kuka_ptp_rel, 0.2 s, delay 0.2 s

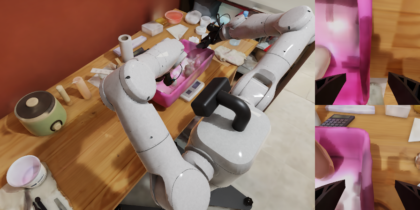R joints 98 -34 -140 -90 107 4 28, 406 -577 166, 74 7 -67, 9 -100 0, 64. L joints 140 100 -154 -86 -19 3 -66, 413 -131 180, 42 4 -91, -9 100 0, 64. Camera -28 321 868, 39 -45 -81, -76 -65 0

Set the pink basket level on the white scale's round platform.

R: PTP_REL {A1 0.42, A2 -1.13, A3 0.27, A4 0.25, A5 0.81, A6 0.95, A7 1.16}
R: GRIP(89.6)
L: PTP_REL {A1 -0.96, A2 -0.44, A3 -0.79, A4 0.43, A5 -0.56, A6 -0.80, A7 -1.03}
L: GRIP(89.3)
